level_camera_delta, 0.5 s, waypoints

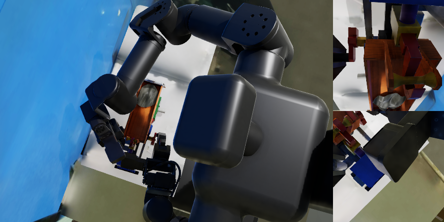R -168 1024 82, 17 94 -30, -88 0 -48, 15. L -19 1084 110, 2 71 70, 21 -69 69, 14. Camera 1150, 0 98 19, 100 0 0

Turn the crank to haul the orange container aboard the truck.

R500499500500500500515 L498502497499500500515
